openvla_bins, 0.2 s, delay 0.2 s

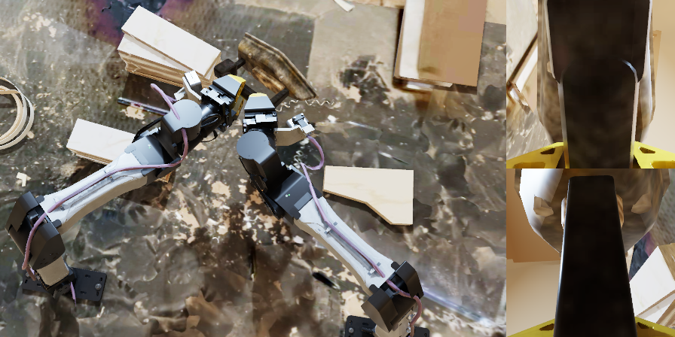R 9 -135 989, -7 -86 51, 0 51 86, 26. L -27 -170 1009, 64 -66 39, 0 -51 -86, 26. Camera 1235, 0 -26 -97

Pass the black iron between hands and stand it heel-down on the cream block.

129 122 107 143 116 133 0 127 138 165 107 103 135 178
